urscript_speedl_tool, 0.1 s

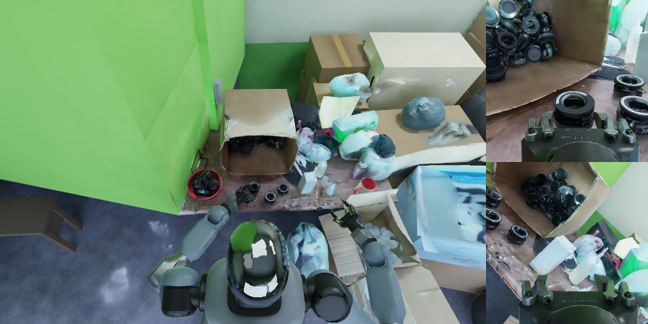R 444 1193 570, -27 35 89, 68 -59 44, 66. L 59 1334 736, 60 38 71, 76 1 -65, 60. Camera 1369, 0 83 57, 100 0 0

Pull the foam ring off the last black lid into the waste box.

speedl(in_tool([0.103, -0.057, 0.088, 0.33, 0.29, -0.26]), a=5) # right
rq_move(89) # right
speedl(in_tool([0.027, 0.001, -0.005, -0.04, 0.04, 0.27]), a=5) # left
rq_move(143) # left
